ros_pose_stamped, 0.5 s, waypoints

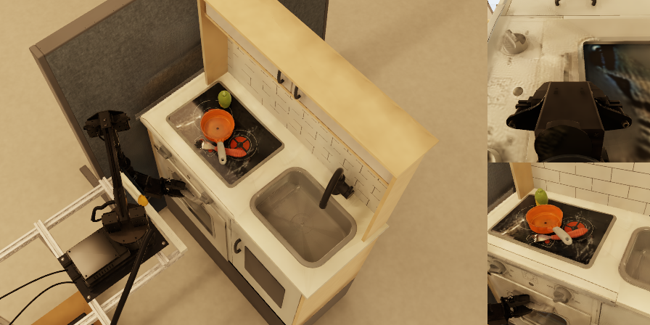R 193 88 -153, 61 -79 0, 0 0 -100, 37. Camera -107 -574 1390, 28 36 -89, 79 -62 0
pose: {position: {x: 0.1929, y: 0.0878, z: -0.1527}, orientation: {x: -0.225, y: 0.669, z: -0.670, w: 0.229}}
gripper: {position: 0.0365}

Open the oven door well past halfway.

pose: {position: {x: 0.1934, y: 0.0856, z: -0.1531}, orientation: {x: -0.228, y: 0.668, z: -0.671, w: 0.227}}
gripper: {position: 0.0000}
